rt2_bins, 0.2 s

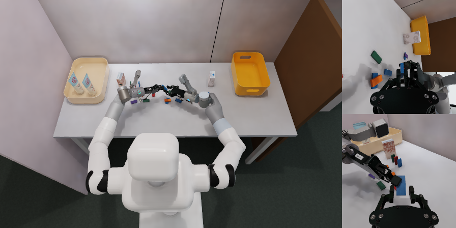R 613 -42 106, 52 83 -22, 82 -55 -15, 32. L 620 -7 111, 42 -84 -35, -13 -44 89, 6. Camera -193 -46 1184, 50 -1 -87, -3 -100 -1

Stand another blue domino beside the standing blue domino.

0 124 123 128 128 128 128 126 133 136 128 128 128 128 255
